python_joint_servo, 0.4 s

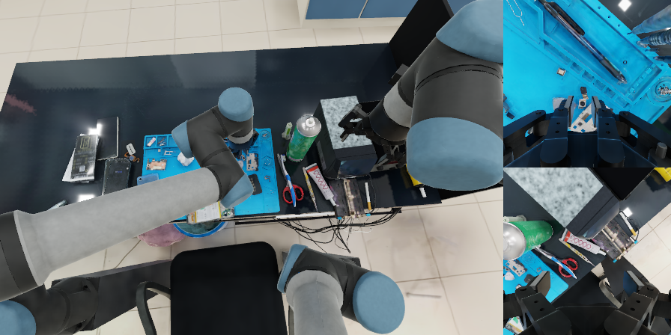R joints -204 -117 117 -88 -91 19, 320 -398 289, -4 0 -100, -67 -74 3, 85. L joints -242 -55 90 -125 -90 -98, 431 -125 39, 0 0 -100, 59 -81 0, 22. Camera 138 -138 755, 31 -2 -95, -7 -100 0
right.servo_j([-3.557, -2.036, 2.038, -1.536, -1.586, 0.323])
right.gripper.move(0.085)
left.servo_j([-4.220, -0.959, 1.565, -2.175, -1.575, -1.713])
left.gripper.move(0.022)

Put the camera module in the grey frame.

left.servo_j([-4.227, -0.948, 1.571, -2.195, -1.569, -1.640])
